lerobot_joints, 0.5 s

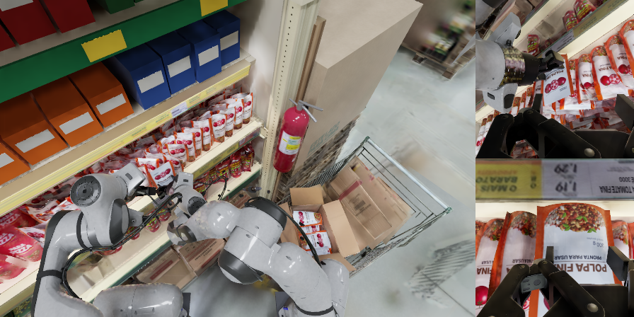R joints 65 36 -13 -116 17 205 -2, 509 302 73, 62 53 -58, -65 76 0, 68. L joints 3 -62 7 -160 4 126 7, 349 330 293, 47 1 -88, 3 100 3, 89. Camera -93 -9 1133, 57 -1 -82, -1 -100 1
{"right_j1.pos": 65.1, "right_j2.pos": 36.0, "right_j3.pos": -13.0, "right_j4.pos": -116.2, "right_j5.pos": 17.2, "right_j6.pos": 205.2, "right_j7.pos": -2.3, "right_grip.pos": 76, "left_j1.pos": 3.1, "left_j2.pos": -62.4, "left_j3.pos": 6.8, "left_j4.pos": -160.4, "left_j5.pos": 3.9, "left_j6.pos": 126.1, "left_j7.pos": 7.0, "left_grip.pos": 100}

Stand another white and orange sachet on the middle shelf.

{"right_j1.pos": 67.7, "right_j2.pos": 27.2, "right_j3.pos": -13.7, "right_j4.pos": -128.2, "right_j5.pos": 19.8, "right_j6.pos": 206.1, "right_j7.pos": -3.2, "right_grip.pos": 63, "left_j1.pos": 3.1, "left_j2.pos": -62.4, "left_j3.pos": 6.8, "left_j4.pos": -160.4, "left_j5.pos": 3.9, "left_j6.pos": 126.1, "left_j7.pos": 7.0, "left_grip.pos": 100}
